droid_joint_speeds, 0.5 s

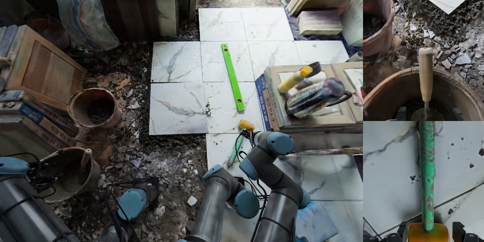R joints 47 -125 146 -127 273 -13, 313 -348 142, 24 -14 -96, 49 87 -1, 62. L joints 151 -102 113 -95 -110 -74, 144 604 250, 25 -25 -94, -70 -72 0, 60. Camera 190 24 884, 28 1 -96, 0 -100 -1

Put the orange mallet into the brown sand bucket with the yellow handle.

[0.02, 0.54, 0.22, -0.75, 0.01, 0.00, 0.29, 0.00, 0.00, 0.00, 0.00, 0.00, 0.00, 0.31]
